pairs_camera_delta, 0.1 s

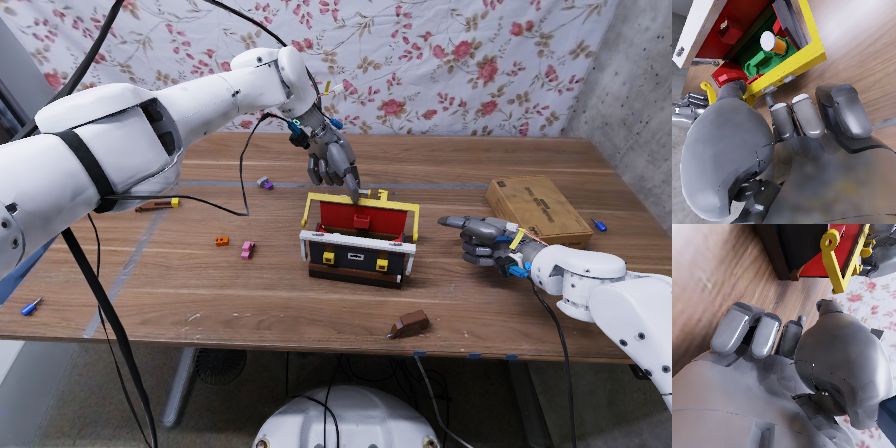R 223 -3 704, -87 -15 46, -45 -12 -89, 26, tips -40 -143 235, -39 -178 235, -13 -138 139, 5 -143 129, 24 -149 124. L 36 -50 719, 21 98 -7, 4 6 100, 34, tips -58 145 225, -56 188 225, -25 148 130, -6 153 123, 13 163 111. Camera 617, -1 -69 -73

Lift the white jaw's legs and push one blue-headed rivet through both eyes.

R: position x=+15 y=-8 z=-7 rotation rx=-1.1 ry=+1.7 rz=-1.1 grip=+2 thumb thumb_x=+0 thumb_y=+0 thumb_z=+0 index index_x=+0 index_y=+0 index_z=+0 ring ring_x=+0 ring_y=+0 ring_z=+0 | L: position x=-2 y=-11 z=-8 rotation rx=+0.3 ry=-0.2 rz=+0.0 grip=+3 thumb thumb_x=+0 thumb_y=+0 thumb_z=+0
